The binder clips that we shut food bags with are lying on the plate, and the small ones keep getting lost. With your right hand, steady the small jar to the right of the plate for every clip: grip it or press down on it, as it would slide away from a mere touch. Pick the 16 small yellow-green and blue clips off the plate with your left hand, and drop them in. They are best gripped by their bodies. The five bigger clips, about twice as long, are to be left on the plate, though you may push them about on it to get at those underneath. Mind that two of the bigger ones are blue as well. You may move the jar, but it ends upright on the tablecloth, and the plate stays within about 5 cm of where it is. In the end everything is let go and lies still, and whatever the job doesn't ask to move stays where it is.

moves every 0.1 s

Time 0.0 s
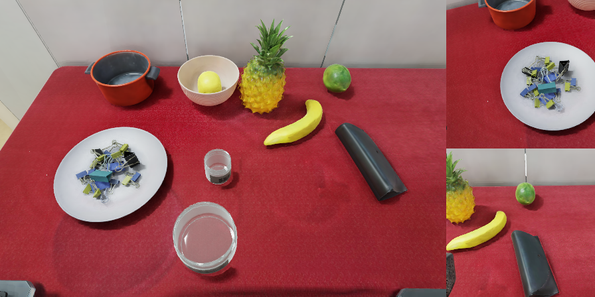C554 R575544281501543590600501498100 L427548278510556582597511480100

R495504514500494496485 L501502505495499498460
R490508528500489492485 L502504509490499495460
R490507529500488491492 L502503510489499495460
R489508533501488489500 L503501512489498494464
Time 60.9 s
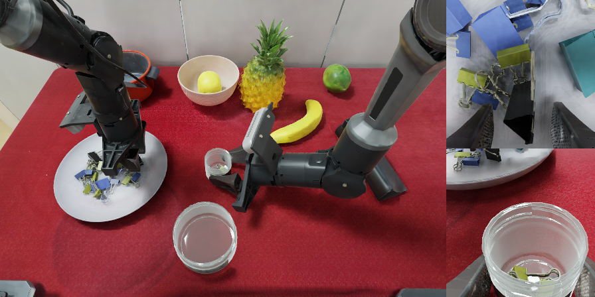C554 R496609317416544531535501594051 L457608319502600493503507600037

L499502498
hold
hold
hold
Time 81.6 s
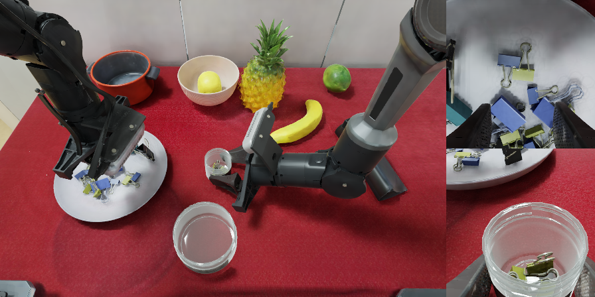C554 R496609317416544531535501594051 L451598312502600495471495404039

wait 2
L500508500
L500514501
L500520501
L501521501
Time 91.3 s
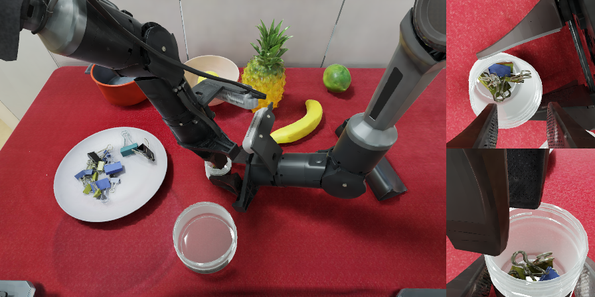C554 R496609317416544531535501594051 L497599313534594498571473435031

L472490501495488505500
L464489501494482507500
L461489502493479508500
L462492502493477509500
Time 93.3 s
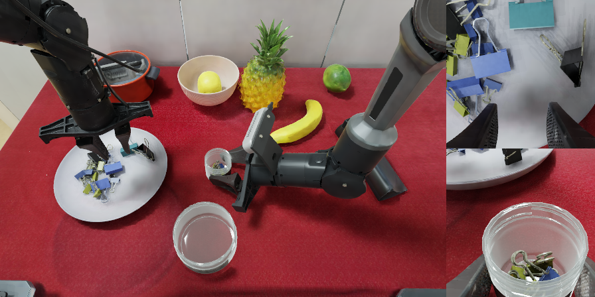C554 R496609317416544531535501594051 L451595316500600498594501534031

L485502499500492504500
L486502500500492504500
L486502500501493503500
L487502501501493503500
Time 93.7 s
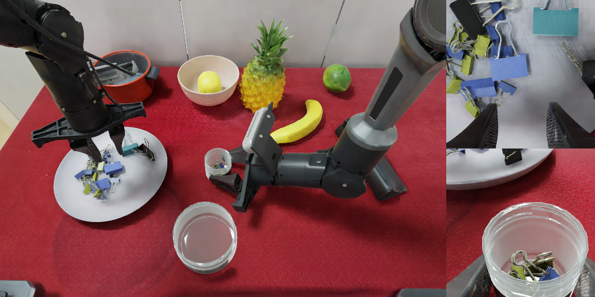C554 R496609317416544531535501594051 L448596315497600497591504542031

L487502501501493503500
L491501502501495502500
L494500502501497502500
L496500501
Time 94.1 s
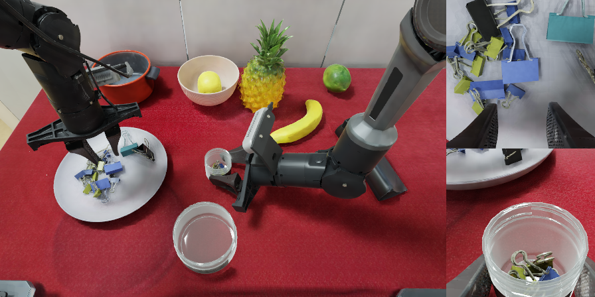C554 R496609317416544531535501594051 L446597315496600497589505546031

L496500501
L496500501
L497500501
L497500501
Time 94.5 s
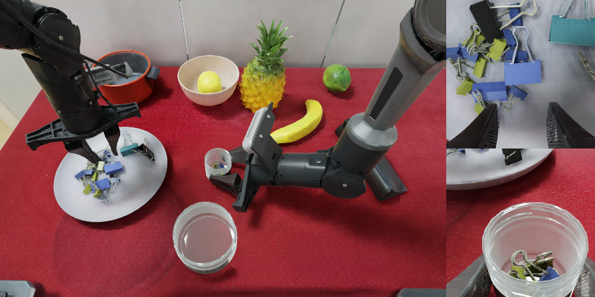C554 R496609317416544531535501594051 L445597315495600497588506546031

hold
hold
hold
hold
hold
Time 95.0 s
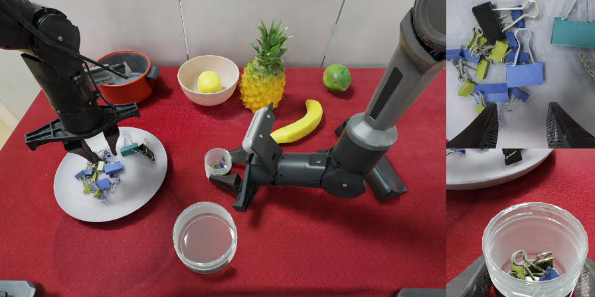C554 R496609317416544531535501594051 L445597315494600498588506546031

L502506500500500501519
L503513500499500503519
L502519500499500504509
L501522499498501504500
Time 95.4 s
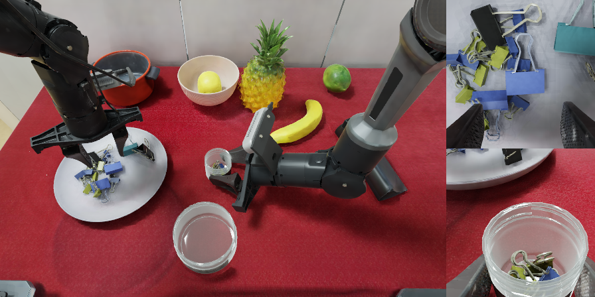C554 R496609317416544531535501594051 L445600316492600497588508547049

L501516499499501503500
L501515498
L501514498
L501515498
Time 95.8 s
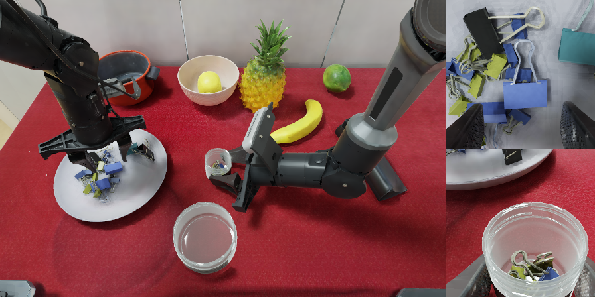C554 R496609317416544531535501594051 L444604316490599497587510547049

L501511498
L501509498
L500509498
L500511498
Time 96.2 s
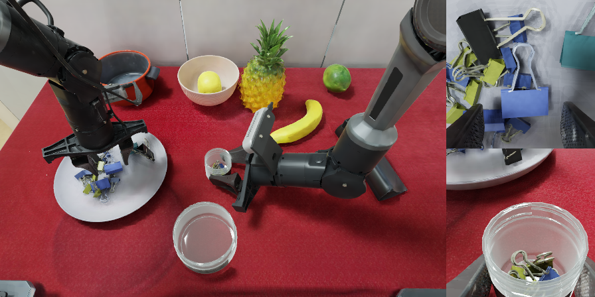C554 R496609317416544531535501594051 L444607316490599497588510547049

L500511498
L500510498
L500507498
L500505498
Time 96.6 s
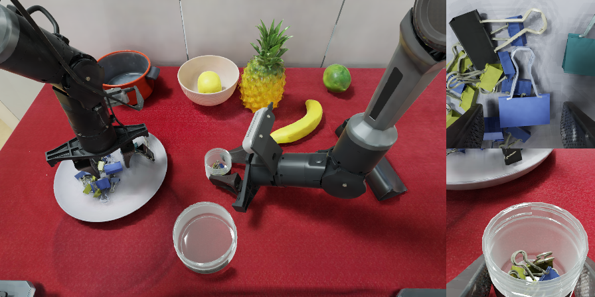C554 R496609317416544531535501594051 L444610316490599497588510547049

L500503498
L500503498
L500503498
L500503498
L500502499
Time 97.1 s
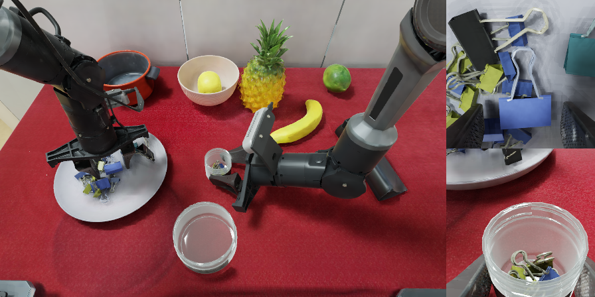C554 R496609317416544531535501594051 L444610316490599497588511547049

hold
hold
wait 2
L501500500500500500495
L501500500500500500495
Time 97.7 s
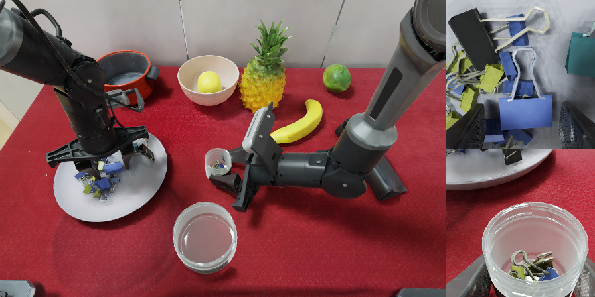C554 R496609317416544531535501594051 L444611315489599497588511547046

L501500500500500500490
L500500500500500500490
L500500500500500500490
L500500500500500500490
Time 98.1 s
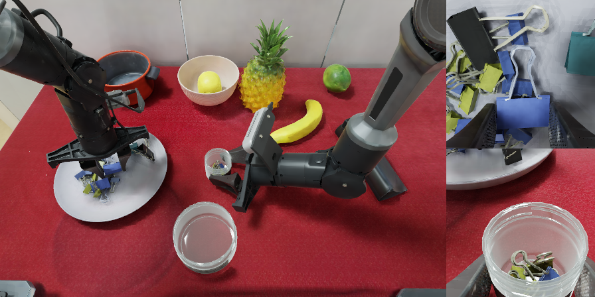C554 R496609317416544531535501594051 L444611315489599497588511547033

L500500500500500500490
L500500500500500500490
L500500500500500500495
L500500500500500500495
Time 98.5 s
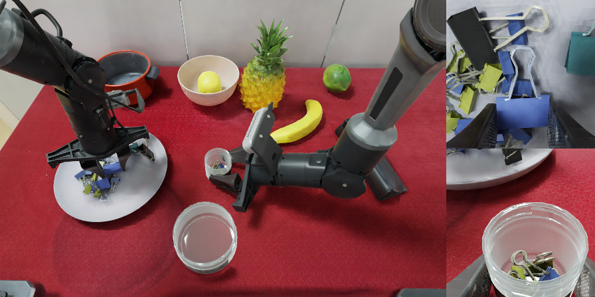C554 R496609317416544531535501594051 L444611315489599497588511547032

L505493499500500500495
L509486498500500500505
L518486497
L523488496
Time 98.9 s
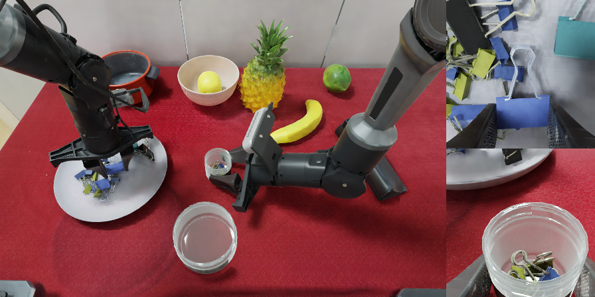C554 R496609317416544531535501594051 L447609314489599496588512546032

L518492497
L517494497501500499500
L517495498
L518495498
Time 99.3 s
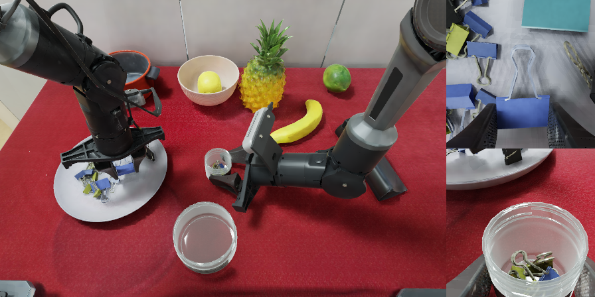C554 R496609317416544531535501594051 L453608313489599498589511544032

L514495499
L511498498
L510499497
L510501497
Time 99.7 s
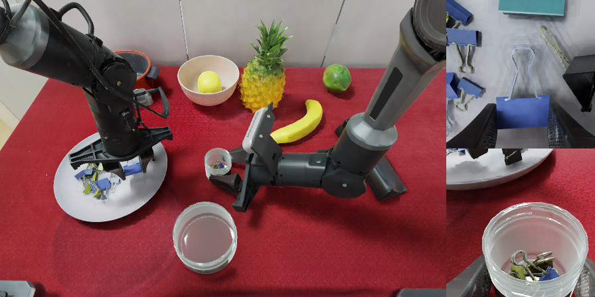C554 R496609317416544531535501594051 L456608313489599498589511544032

L510501497
L510501498
L509500499
L506499499
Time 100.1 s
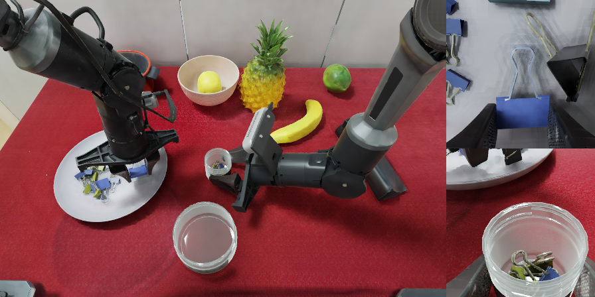C554 R496609317416544531535501594051 L459609312489599498589511544032

L504499499
L503498500
L502498500
L502498500
L502498500
L502499500
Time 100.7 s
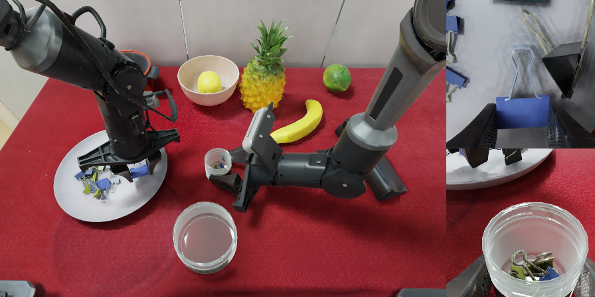C554 R496609317416544531535501594051 L459608312489599498589511545032

hold
hold
hold
hold
L500500500500501500518
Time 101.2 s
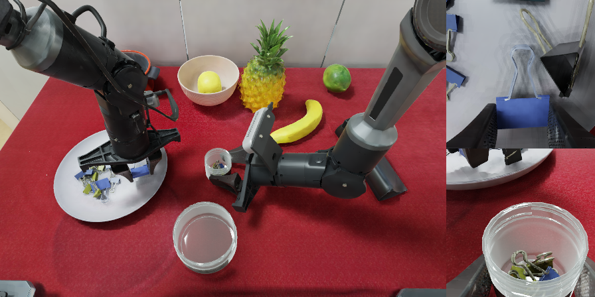C554 R496609317416544531535501594051 L459608312489599498588511545032

L500500500500501500518
L500500500500501500511
hold
hold
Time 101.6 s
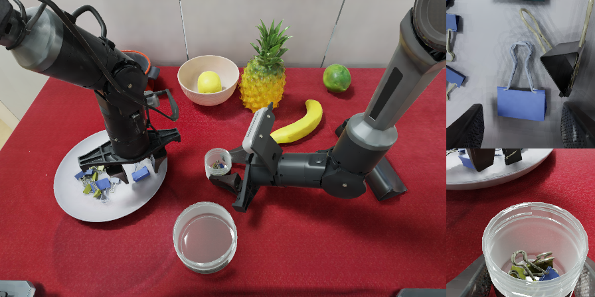C554 R496609317416544531535501594051 L460608312489599498588511545050

hold
L499483501
L499467502
L487466507500502502500
L477475511500503504500
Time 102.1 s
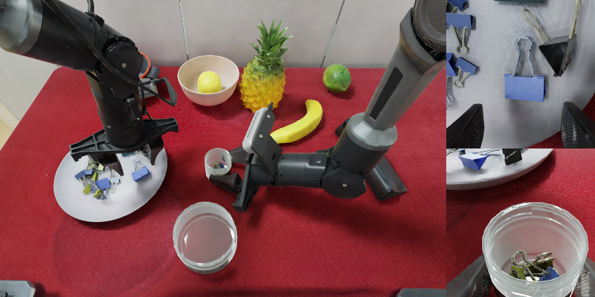C554 R496609317416544531535501594051 L458601313488599497589512544050

L472486512499503506500
L479492509500502505500
L482494509501502504500
L483496508501502503500
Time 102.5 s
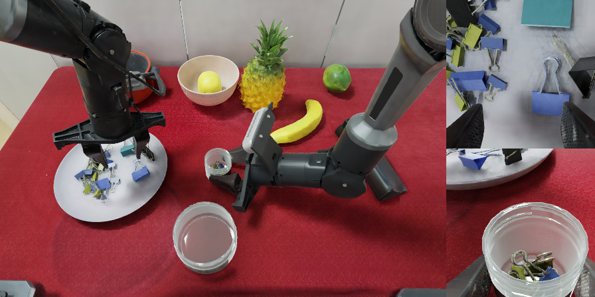C554 R496609317416544531535501594051 L452599315483598496589517542050

L483496509501502503500
L485496508501503503500
L486497507501502503500
L487497507501502502500
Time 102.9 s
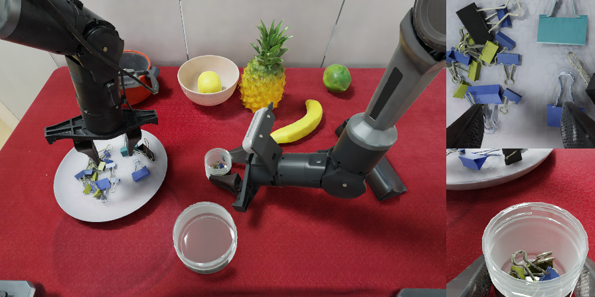C554 R496609317416544531535501594051 L448598316481598496590519540050

L488497507501502502500
L488497506501502502500
L489497505
L492498504
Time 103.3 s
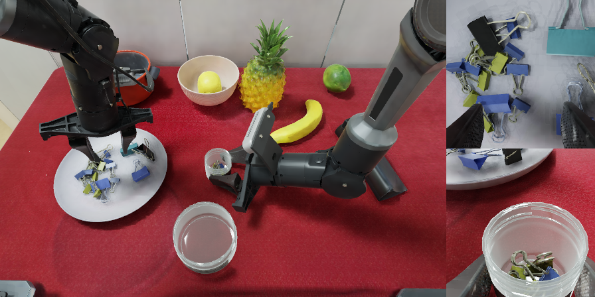C554 R496609317416544531535501594051 L446598318479598497590520539050

L494498503
L495498502
L496498502
L496498502
L497498502
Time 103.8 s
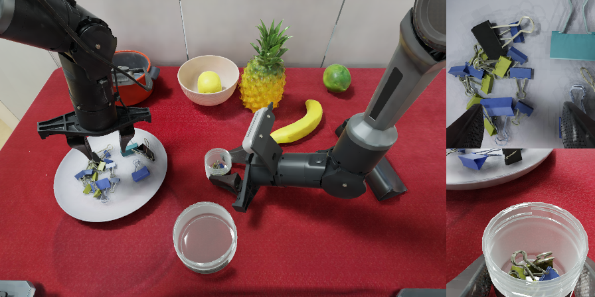C554 R496609317416544531535501594051 L445598318479598497590521538050

L498498501
hold
hold
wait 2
L499503498501500502495
